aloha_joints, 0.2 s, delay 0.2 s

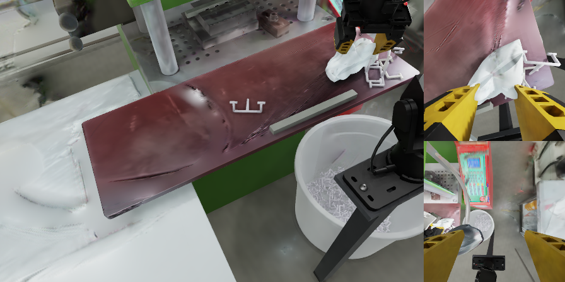R joints -12 76 98 -84 -7 -11, 272 -241 389, 49 2 -87, 1 -100 -1, 94. L joints -22 84 46 -46 0 9, 232 107 118, 10 -4 -99, -52 -86 -2, 48. Camera -112 535 520, 57 -16 -81, -41 -90 -11
[-0.391, 1.469, 0.812, -0.806, -0.001, 0.158, 0.52, -0.216, 1.325, 1.709, -1.461, -0.114, -0.195, 1.00]

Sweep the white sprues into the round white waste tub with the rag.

[-0.653, 1.488, 0.848, -0.803, -0.034, -0.172, 0.07, -0.216, 1.325, 1.709, -1.461, -0.114, -0.195, 1.00]
